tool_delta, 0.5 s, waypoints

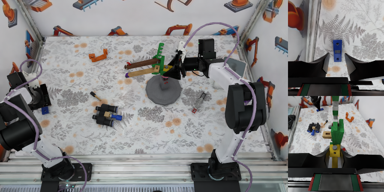R 105 783 582, -94 29 18, 19 0 98, 34. L -474 922 480, -14 87 47, 95 -1 31, 55. Camera 948, 1 87 50, 100 -1 0

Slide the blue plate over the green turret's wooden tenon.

R500500500500500500466 L500500511500500500501
